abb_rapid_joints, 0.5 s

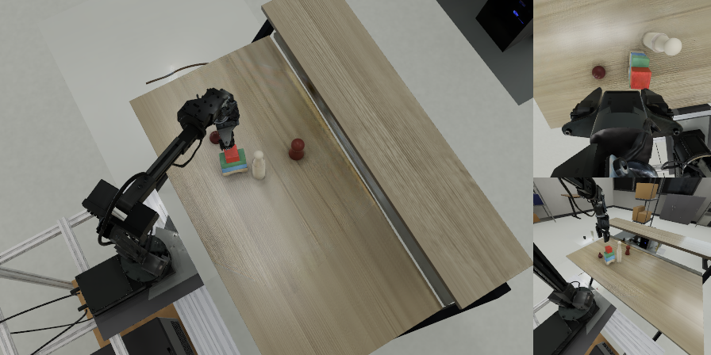R joints 30 1 13 -2 76 40, 264 143 166, 1 1 -100, -21 -98 -1, 49. Camera 150 -235 1105, 15 25 -96, 87 -49 1
MoveAbsJ [30.2,1.2,12.7,-1.8,75.7,40.3], vmax, fine, tool0;
g_MoveTo 49.4;

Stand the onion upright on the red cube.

MoveAbsJ [38.8,15.8,14.9,-1.7,60.2,37.7], vmax, fine, tool0;
g_MoveTo 50.4;
